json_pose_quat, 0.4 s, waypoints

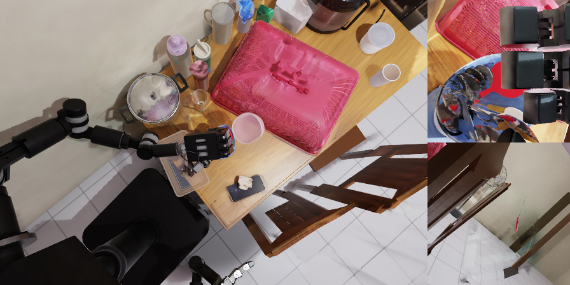R 342 -470 185, 93 -1 -35, 2 100 1, 114, tips -112 -40 144, -162 -174 130, -136 -195 131, -110 -215 123. L 601 -2 223, 33 10 -94, 94 -6 32, 0, tips -113 75 122, -93 91 109, -56 89 98, -33 107 98. Camera 507 -60 1286, 8 8 -99, 69 -72 0
{"right": {"position": [0.342, -0.470, 0.185], "rotation": [0.568, 0.011, 0.823, 0.001], "gripper": 0.114, "thumb": [-0.112, -0.040, 0.144], "index": [-0.162, -0.174, 0.130], "middle": [-0.136, -0.195, 0.131], "ring": [-0.110, -0.215, 0.123]}, "left": {"position": [0.601, -0.002, 0.223], "rotation": [0.078, 0.710, 0.682, 0.156], "gripper": 0.000, "thumb": [-0.113, 0.075, 0.122], "index": [-0.093, 0.091, 0.109], "middle": [-0.056, 0.089, 0.098], "ring": [-0.033, 0.107, 0.098]}}

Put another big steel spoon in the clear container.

{"right": {"index": [-0.162, -0.174, 0.131], "ring": [-0.109, -0.214, 0.123]}, "left": {"position": [0.597, -0.004, 0.226], "rotation": [0.080, 0.707, 0.688, 0.143], "index": [-0.094, 0.092, 0.109]}}
